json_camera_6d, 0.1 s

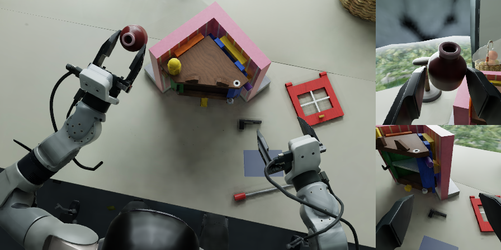R 180 6 790, -28 -82 51, 96 -29 7, 79. L -101 -146 709, 49 -87 -4, 87 50 -1, 45. Camera 936, 0 -25 -97
{"right": {"position": [0.180, 0.006, 0.790], "rotation": [-0.092, -0.502, -0.860, 0.956, -0.286, 0.065], "gripper": 0.079}, "left": {"position": [-0.101, -0.146, 0.709], "rotation": [-0.033, 0.030, -0.999, 0.868, 0.496, -0.014], "gripper": 0.045}}

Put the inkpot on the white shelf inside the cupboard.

{"right": {"position": [0.180, 0.006, 0.790], "rotation": [-0.091, -0.502, -0.860, 0.956, -0.286, 0.066], "gripper": 0.080}, "left": {"position": [-0.095, -0.120, 0.720], "rotation": [-0.019, -0.031, -0.999, 0.889, 0.457, -0.031], "gripper": 0.000}}
